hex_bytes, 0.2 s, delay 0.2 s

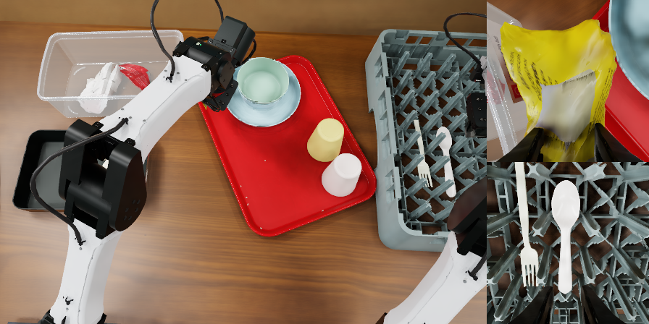R 438 659 354, 2 100 6, 100 -2 -6, 21. L -88 713 488, -21 86 45, 85 39 -35, 33. Camera 817, 0 91 41, 100 0 0

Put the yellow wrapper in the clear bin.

800800800800800800CB77FB71C83370E9058FFB3A
